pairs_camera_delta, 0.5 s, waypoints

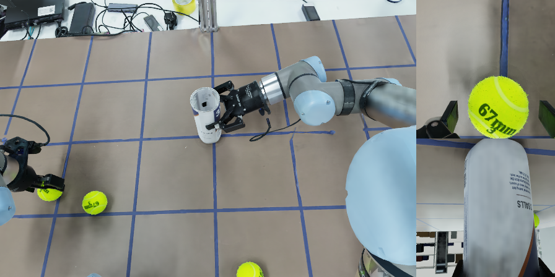R -7 -65 761, -90 33 29, 20 89 -41, 73. L -474 150 797, 7 40 92, 100 -5 -5, 87. Camera 799, -6 -41 -91

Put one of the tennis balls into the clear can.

R: position x=+2 y=+3 z=+4 rotation rx=-0.4 ry=+0.3 rz=-0.1 grip=-40 | L: position x=+1 y=+6 z=+9 rotation rx=-0.6 ry=+0.0 rz=+0.0 grip=-41
